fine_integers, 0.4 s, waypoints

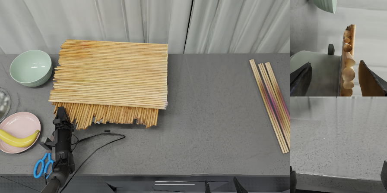R 172 -262 55, 96 11 -27, 11 -99 -1, 100. L 422 338 127, 98 19 -6, 6 0 100, 60. Camera 1 -8 1011, 49 2 -87, 0 -100 -3
17243,-26231,5543,-24425,-1284,-18577,9980,42228,33849,12687,11642,13912,13196,6034

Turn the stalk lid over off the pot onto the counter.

17247,-26236,5545,-24426,-1284,-18581,9980,42400,33889,13390,11427,13796,13262,6046
